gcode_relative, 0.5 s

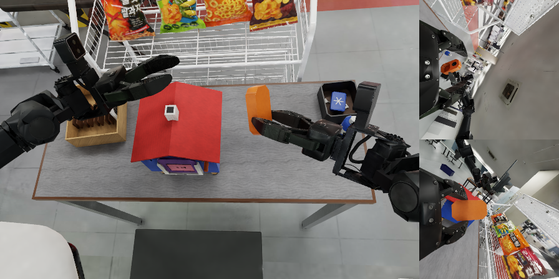R 426 -233 241, 53 81 -24, 53 -54 -65, 62. L 489 -67 353, 9 -97 22, -87 3 50, 77. Camera 135 -192 839, 37 11 -92, 0 -99 -12

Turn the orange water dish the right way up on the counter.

T1 G91 G1 X35.4 Y88.9 Z67.1 A16.0 B-17.0 C12.4 S21.5
T2 G91 G1 X-0.3 Y0.1 Z0.0 A0.0 B0.0 C0.0 S78.0
